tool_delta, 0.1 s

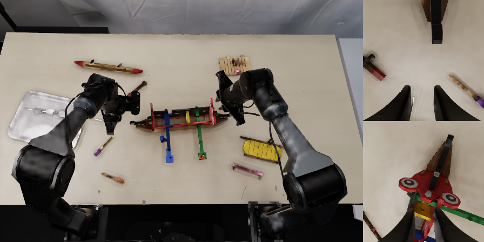R 140 753 336, -21 96 17, 38 24 -89, 19. L -209 844 322, -7 100 1, 3 2 -100, 20. Camera 933, 2 94 34, 100 -2 0

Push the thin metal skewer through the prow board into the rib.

R478497475510494488501 L473499519499483504501
